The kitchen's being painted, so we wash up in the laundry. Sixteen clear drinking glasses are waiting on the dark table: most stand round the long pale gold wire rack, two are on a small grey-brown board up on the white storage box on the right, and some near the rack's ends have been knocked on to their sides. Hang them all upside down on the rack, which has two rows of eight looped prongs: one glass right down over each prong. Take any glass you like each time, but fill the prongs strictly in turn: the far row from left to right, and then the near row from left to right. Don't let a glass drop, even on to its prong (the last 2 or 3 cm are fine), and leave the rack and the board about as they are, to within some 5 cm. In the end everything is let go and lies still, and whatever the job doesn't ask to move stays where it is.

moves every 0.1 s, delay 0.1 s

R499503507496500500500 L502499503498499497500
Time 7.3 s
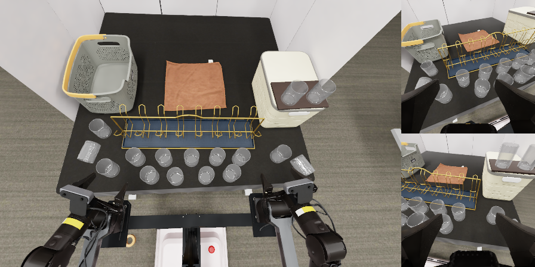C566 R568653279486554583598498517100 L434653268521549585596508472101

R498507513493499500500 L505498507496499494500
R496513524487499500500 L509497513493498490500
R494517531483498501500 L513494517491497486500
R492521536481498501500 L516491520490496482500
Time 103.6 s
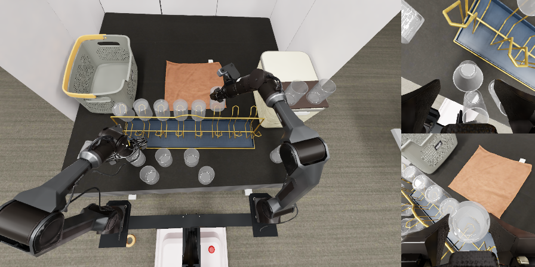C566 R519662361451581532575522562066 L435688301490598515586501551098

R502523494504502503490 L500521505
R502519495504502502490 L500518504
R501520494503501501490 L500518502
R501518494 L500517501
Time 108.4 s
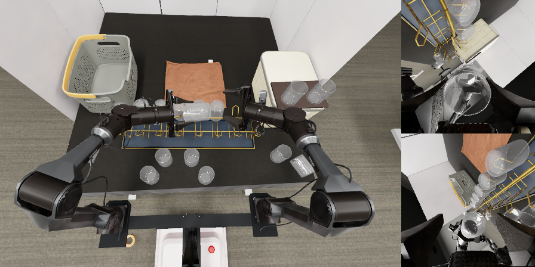C566 R526641340418537544508583445097 L498641328589534532497437577066

R489499495495502504500 L504482499504501496490
R491499495496502504500 L503487498503501497490
R491499495496502504500 L502491497502502498490
R491499495496502504500 L501494497
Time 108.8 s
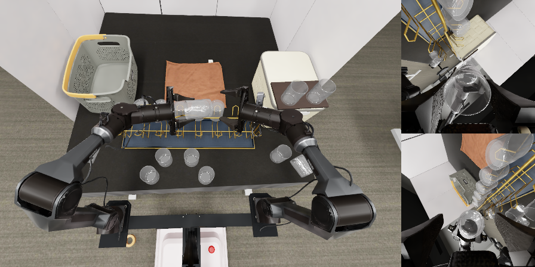C566 R523639338418535545503581442097 L499637329590530533494435575066

R492500496496501503500 L500497497
R495501497497501502500 L500499499
R497502498 L499500500
R498502498
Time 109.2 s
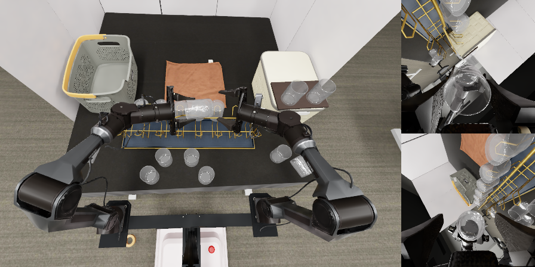C566 R521639338418534546500580440097 L499636328590529532495434575066

R498502498
R498501498
R498501498
R499501498
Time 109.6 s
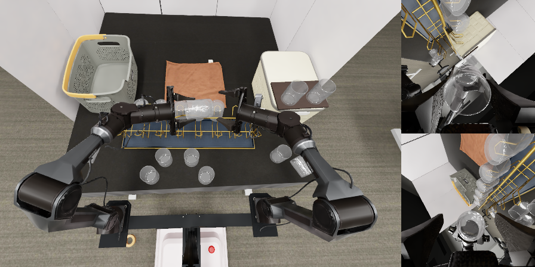C566 R521639337418534546499580440097 L499636328591529531495434575066

hold
hold
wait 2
R488499498
R477499496500499501500
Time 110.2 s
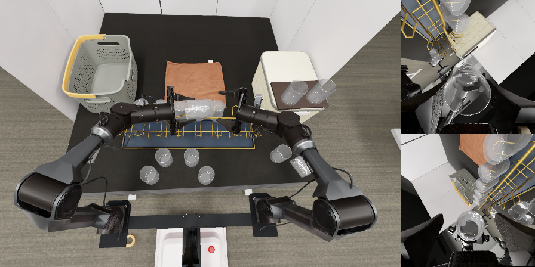C566 R521640337418534546499579439097 L499636328591529531495434575066

R471498497
R471499498
R478499501
R483499503
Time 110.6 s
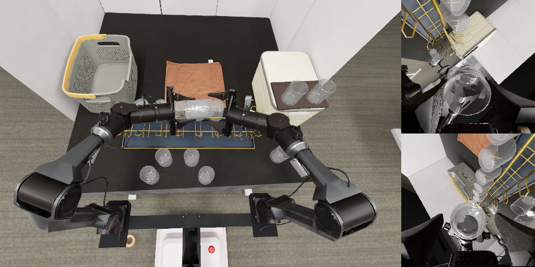C566 R511639334416533544500579439097 L499636328591529531495434575066

R491499505500502500460
R496500506500502500460
R499501506500501500474
R500502505500501500490
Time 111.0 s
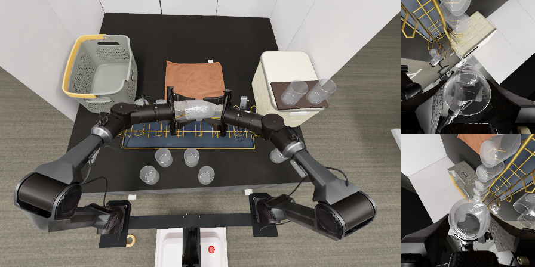C566 R507638333417533544499579439067 L499636328591529531495434575066

R500502505500501500490
R500502505500501499490
R501502505 L500500500500499500527
R501502504 L500500500500499500527
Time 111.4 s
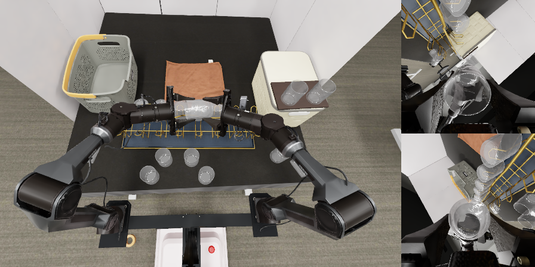C566 R507638334417533544499579439067 L499636328590529532495434575070

R501500502 L501501500499500500518
R500495499 L501506501
R500494499 L501507501
R500494499 L500507500
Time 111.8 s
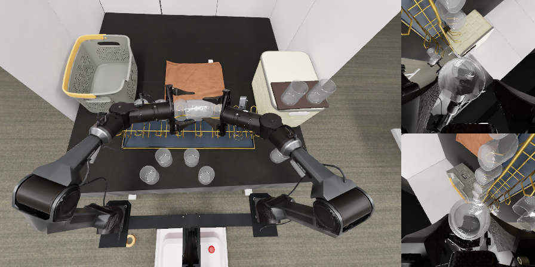C566 R507640335418535545499579438067 L499634328591527532494433574092

R500494499 L500507500
R509496500 L491505499
R518498502 L482503497
R527502505502498499490 L473503493501501503500
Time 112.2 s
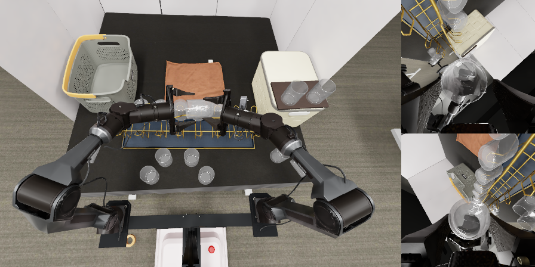C566 R509639335418534545499579438067 L498634327591528531495433574092

R533506506504496496490 L466502491502501505500
R532509508507492492490 L467507487505503510500
R528511509510489488490 L471512485506505515500
R522511511512487486490 L477519484507507519506
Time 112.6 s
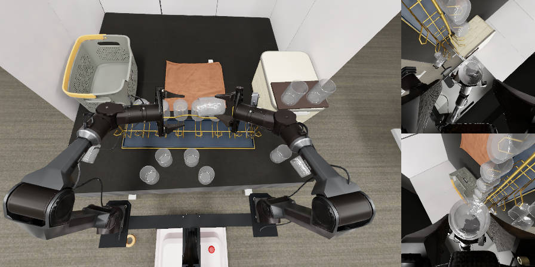C566 R519640339418535544504582443067 L489636325590533530501431572092

R518510512513487484490 L481522484508508520506
R515509513513486484490 L484522486509508521500
R513509513513486484490 L486520488510508521500
R512509513513486484490 L487520489510508521500
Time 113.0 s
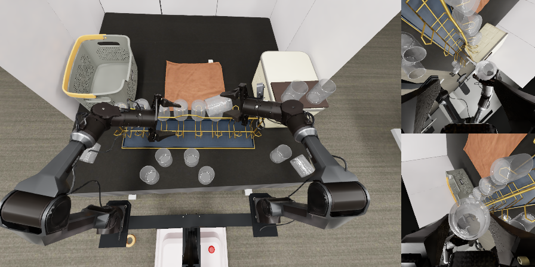C566 R524641342418542540523587456067 L484642320584548525521429568097

R511509513513487484490 L489519490511508520500
R511509513513487485490 L490519492511508520500
R511509513513487485490 L490519493511508521500
R511509513513486484490 L489520494511508521500
